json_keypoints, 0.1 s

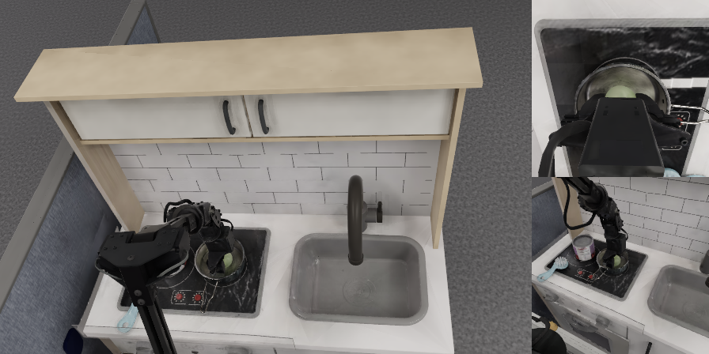R 309 41 22, 2 0 -100, -100 -2 -2, 34. Camera -194 -255 886, 62 21 -76, 15 -98 -15
{"arm": {"points": [307.3, 41.4, 141.5, 336.1, 41.4, 22.0, 282.5, 40.5, 21.1]}}

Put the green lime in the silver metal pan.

{"arm": {"points": [307.3, 41.4, 141.5, 343.1, 41.6, 22.1, 275.6, 40.3, 21.0]}}
